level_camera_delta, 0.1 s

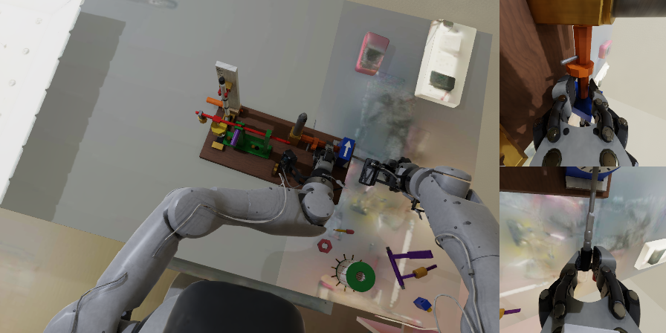R 397 947 194, -12 92 38, 28 -34 90, 21. L 229 956 265, 29 48 83, 16 -87 46, 19. Camera 1031, 0 98 21, 100 0 0

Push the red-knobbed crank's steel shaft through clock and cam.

R494501500499499500479 L500500500500500500481
